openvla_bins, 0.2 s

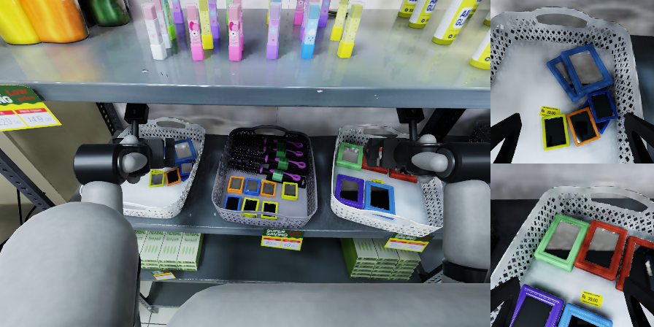R 352 -33 616, 1 -14 99, 100 -1 -1, 89. L -230 -33 616, 0 -14 99, 100 0 0, 89. Base. Camera 547, 0 -70 -72

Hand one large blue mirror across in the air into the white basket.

128 128 128 128 128 128 252 128 128 128 128 128 128 252 136 128 128
